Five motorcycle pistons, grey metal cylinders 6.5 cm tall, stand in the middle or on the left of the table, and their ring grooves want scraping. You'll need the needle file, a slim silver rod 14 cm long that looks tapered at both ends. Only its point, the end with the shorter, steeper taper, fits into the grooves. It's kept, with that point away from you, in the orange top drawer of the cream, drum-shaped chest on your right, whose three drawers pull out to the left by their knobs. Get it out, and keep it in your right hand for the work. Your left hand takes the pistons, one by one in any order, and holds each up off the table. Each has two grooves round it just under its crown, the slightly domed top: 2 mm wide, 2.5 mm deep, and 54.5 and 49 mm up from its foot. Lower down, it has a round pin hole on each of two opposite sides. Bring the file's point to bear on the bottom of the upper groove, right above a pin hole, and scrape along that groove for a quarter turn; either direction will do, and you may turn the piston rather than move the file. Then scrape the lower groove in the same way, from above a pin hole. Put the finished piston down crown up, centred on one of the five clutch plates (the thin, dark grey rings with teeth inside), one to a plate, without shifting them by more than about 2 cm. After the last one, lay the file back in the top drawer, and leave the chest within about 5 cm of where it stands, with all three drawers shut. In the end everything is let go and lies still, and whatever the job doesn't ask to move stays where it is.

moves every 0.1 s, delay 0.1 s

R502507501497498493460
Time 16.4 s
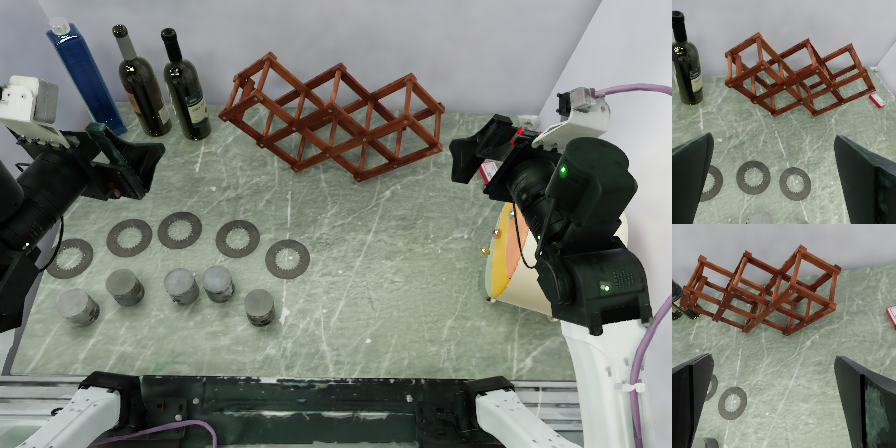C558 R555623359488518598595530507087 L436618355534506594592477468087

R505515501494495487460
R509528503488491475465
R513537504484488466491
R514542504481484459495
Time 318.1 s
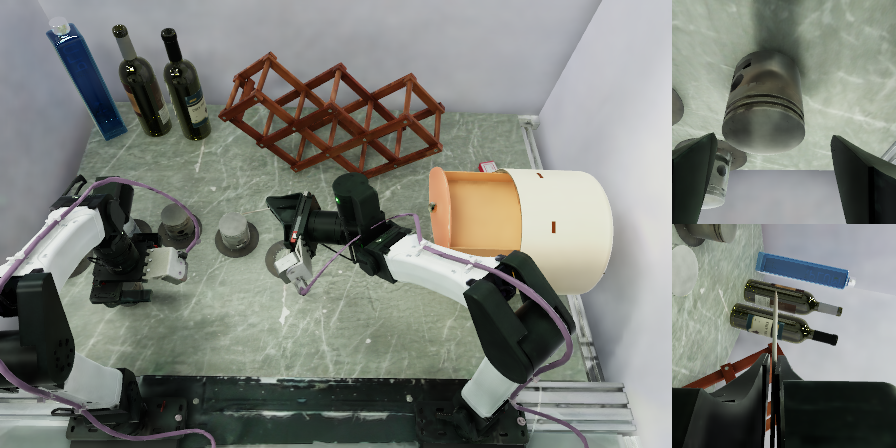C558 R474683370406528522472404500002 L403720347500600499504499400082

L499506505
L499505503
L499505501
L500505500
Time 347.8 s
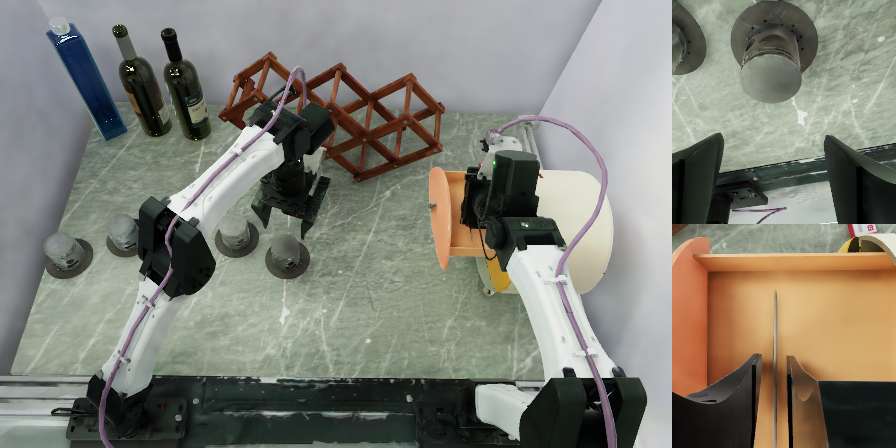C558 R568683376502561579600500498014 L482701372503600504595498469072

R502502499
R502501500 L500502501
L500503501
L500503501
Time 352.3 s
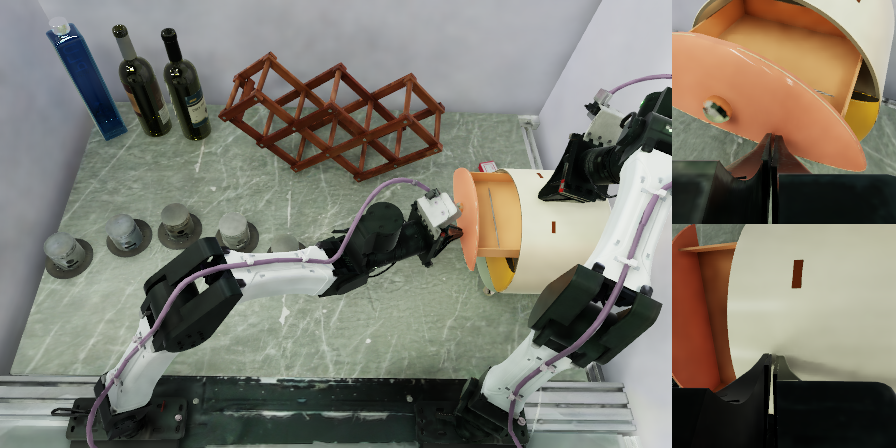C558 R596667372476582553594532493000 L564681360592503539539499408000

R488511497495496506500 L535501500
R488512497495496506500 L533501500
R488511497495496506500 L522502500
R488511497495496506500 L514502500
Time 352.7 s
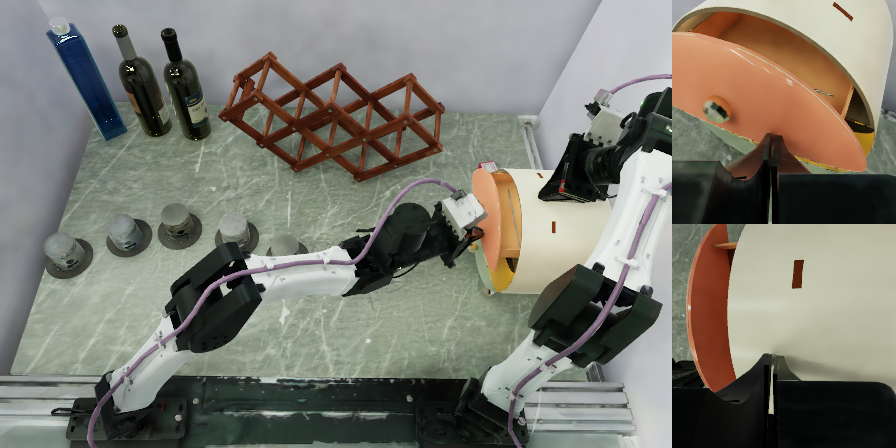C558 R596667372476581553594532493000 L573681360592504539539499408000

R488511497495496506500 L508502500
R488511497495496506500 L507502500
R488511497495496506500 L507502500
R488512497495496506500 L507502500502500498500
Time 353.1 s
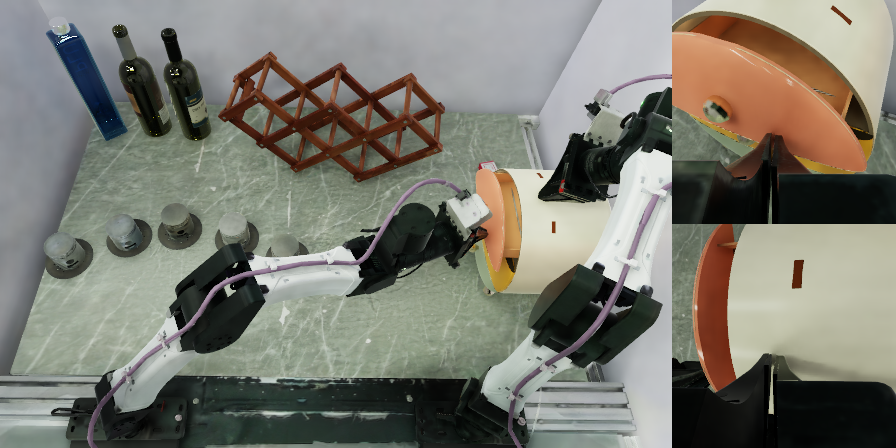C558 R596667372476581553594532493000 L574681360592504540540499408000

R488511497495496506500 L507502500
R488511497495496506500 L505502500
R488511497495496506500 L502502500
R488511497495496506500
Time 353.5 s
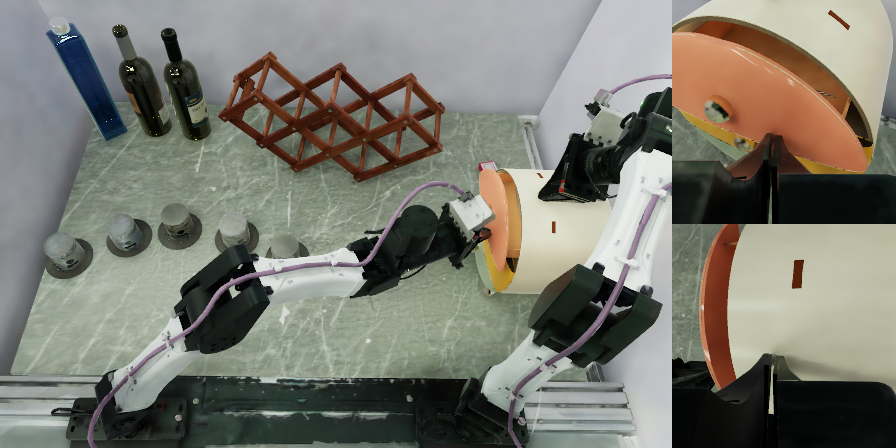C558 R596667372476581553594532493000 L576681360592502540540500408000

R488512497495496506500
R488511497495496506500
R488511497495496506500
R488512497495496506500
R488511497495496506500
R488511497495496506500
R488511497495496506500
R488511497495496506500
R488511497495496506500 L504501500
R488511497495496506500 L508501500
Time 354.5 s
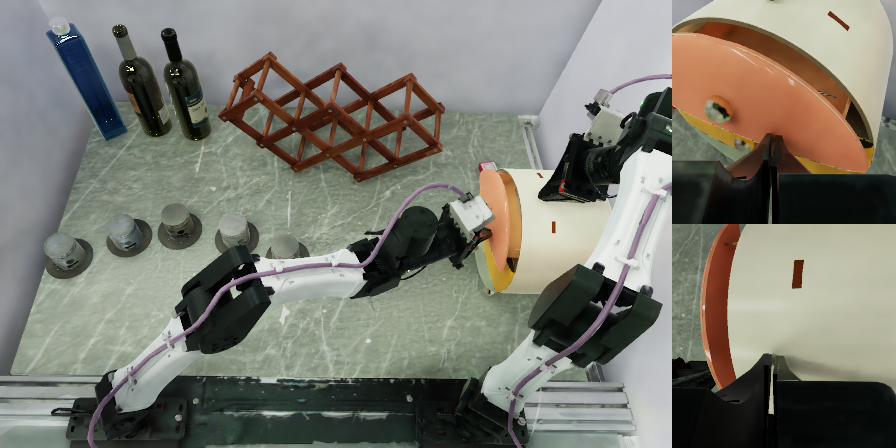C558 R596667372476581553594532493000 L576681360592501540540500408000

R488511497495496506500 L512501500
R488511497495496506500 L515501499
R488511497495496506500 L515501499
R488511497495496506500 L514501499
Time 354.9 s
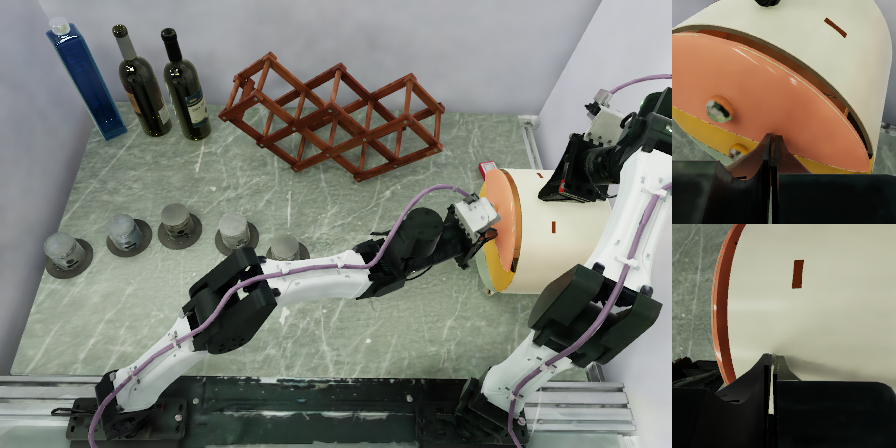C558 R596667372476581553594532493000 L579681361592499540540500408000

R488511497495496506500 L510501499
R488511497495496506500 L506502498
R488511497495496506500 L502501498
R488511496495496505500 L501501498
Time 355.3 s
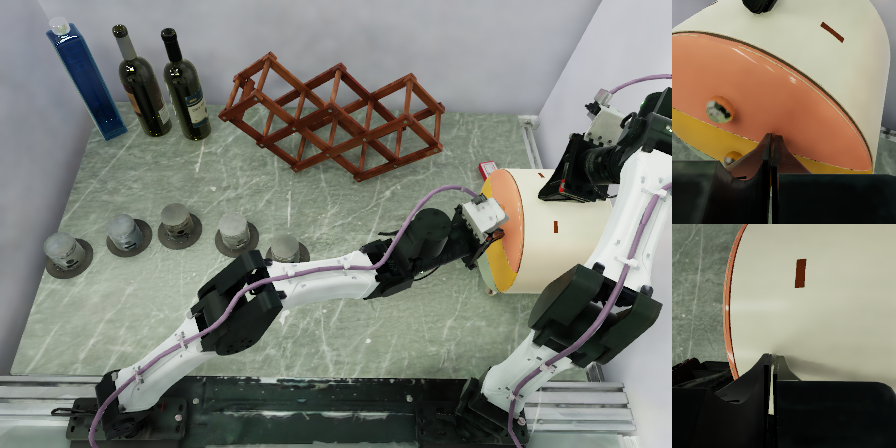C558 R596667372476581553594532493000 L582681361592499540540500408000

R488511496495496505500 L502501498
R488511496495496505500 L502501498
R488511496495496505500 L501501498
R488511496495496505500 L501501498
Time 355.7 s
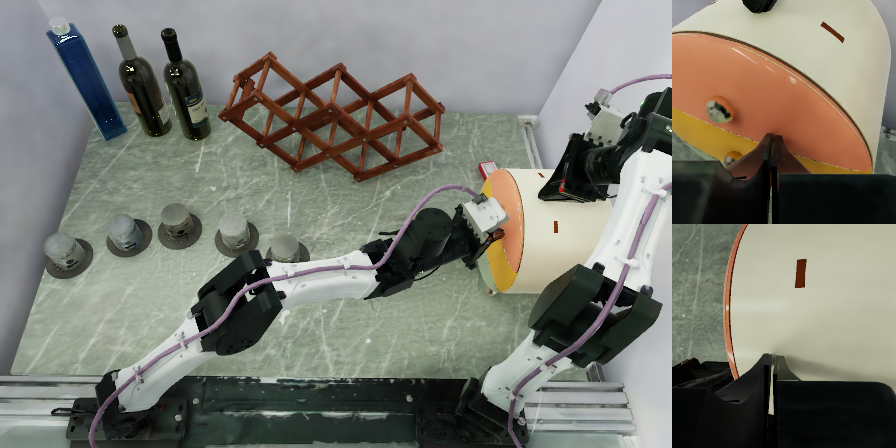C558 R596667372476581553594532493000 L582681361592500540540500408000

R488511496495496505500 L501501498
R488511496495496505500 L501501498
R488511496495496505500 L501501498
R488511496495496506500 L501501498
R488511496495496505500 L501501498
R489514496495496505500 L501501498
R490516496495496505500 L501501498
R490516496495496505500 L502501498
R490516496495496506500 L503501498
R490516496494496506500 L504501498
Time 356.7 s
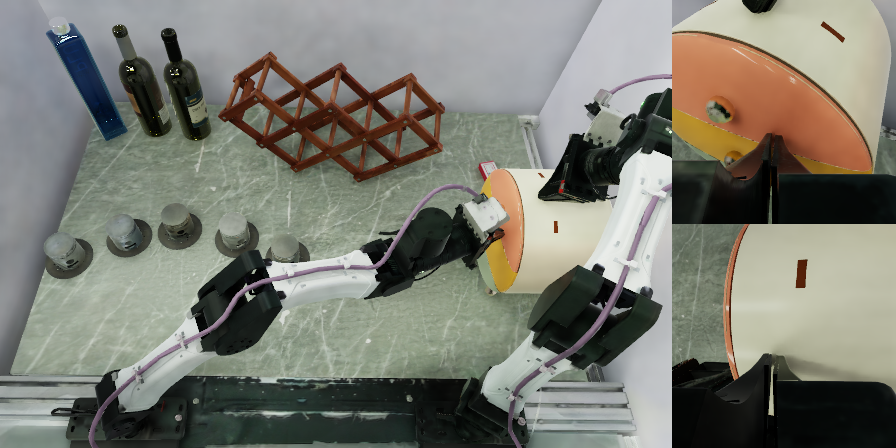C558 R596667372476581554594532494000 L582681361592500540540500408000

R490516496494496506500 L505501498
R490516496494496505500 L505501498
R490516496494497505500 L504501498
R490516496493497505500 L503501498
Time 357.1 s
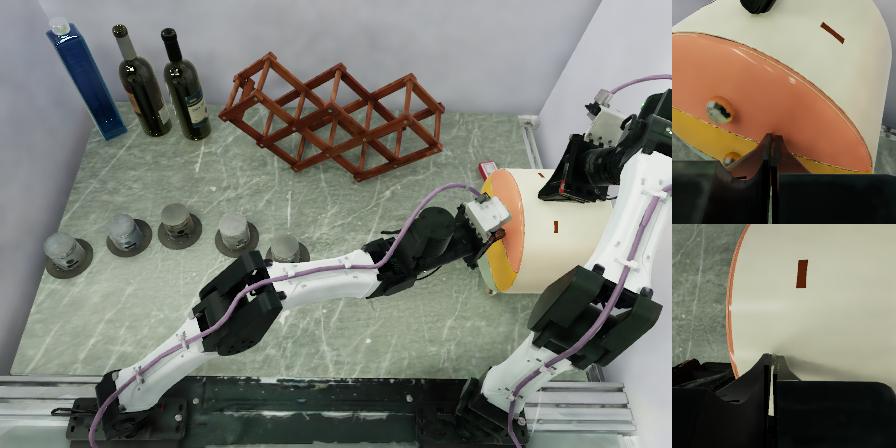C558 R596667373476580554594532494000 L582681361591501540540500409000

R490516496493497506500 L502501498
R490516496493497506500 L502501498
R490516496493497506500 L503501498
R490516496493497506500 L503501498
R490516496493497506500 L502501498
R489516496493497506500 L502501498
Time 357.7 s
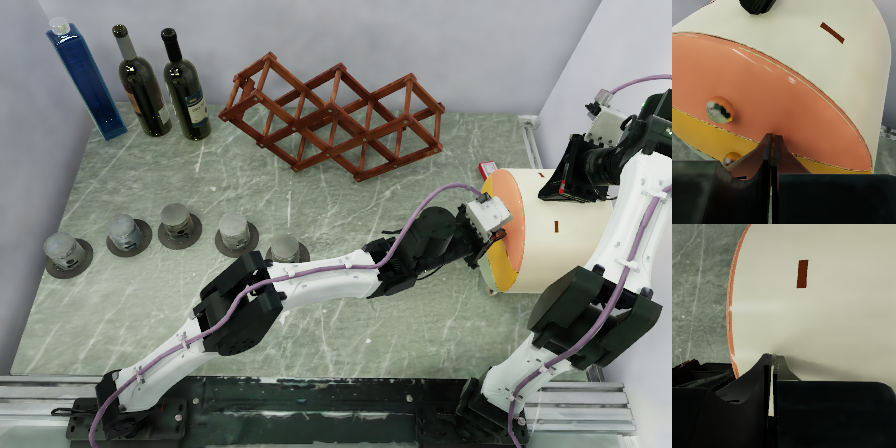C558 R596667373476580554594532495000 L583681361591501541541500409000

R489516496493497506500 L502501498
R489516496493497506500 L502501498
R490516496493497506500 L502501498
R490516496493497506500 L502501498
R489516496493497506500 L490501498500501500540
R489516496493497506500 L478501498500501500540
R492505497493497506500 L463502491499502500540
R494494497493497506500 L454493478499504499523
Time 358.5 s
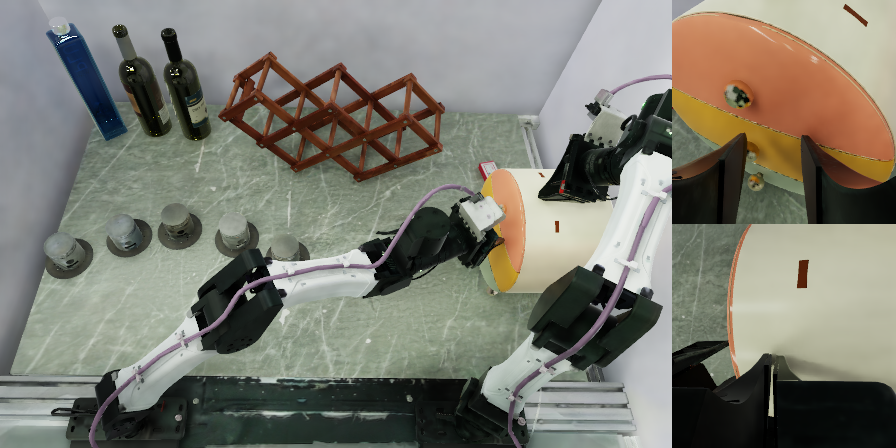C558 R596667373476580554594532495000 L579688362590505542542501409040

R496486500494497504500 L455462482502502493518
R499479503497497501500 L462436489505501487509
R504481512504497493500 L477428497506500484500
R508485519509497486500 L485443501505500487500
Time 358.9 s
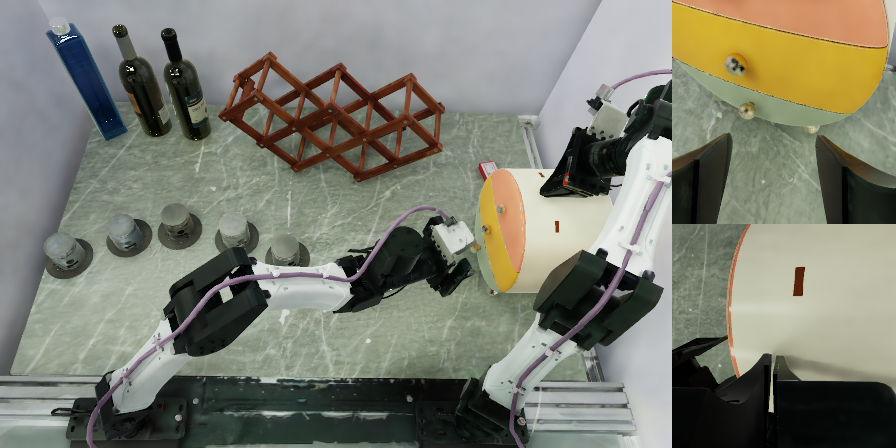C558 R597666375472583549593536493000 L568694355591512540540501408060

R517496534515498476500 L491461502503500491500
R528502551522498467500 L491473502502500494500
R536507560523499463500 L491475502501500495500
R500500500500500500500 L500500500500500500500
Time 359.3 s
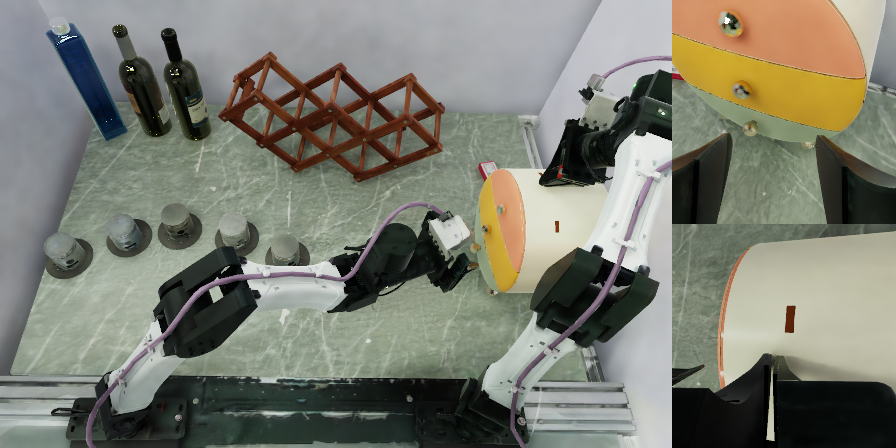C558 R598667381479582554596526497000 L567688355592506539539501408060

R500500500500500500500 L500500500
R493497488495500505500 L501498501
R493496487496500503500 L500498502
R493496487496500503500 L500498503
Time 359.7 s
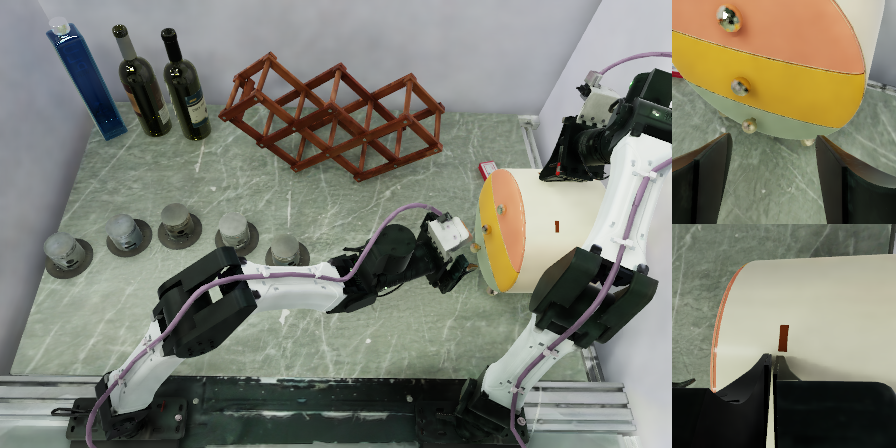C558 R599668384482580557597523499000 L567689354592507539539501408060

R493497487496500503500 L500498502
R494486489496500503500 L500498502
R494475490496500503500 L500498502
R497471496499500500500 L500498502
R501471502503501496500 L500498501
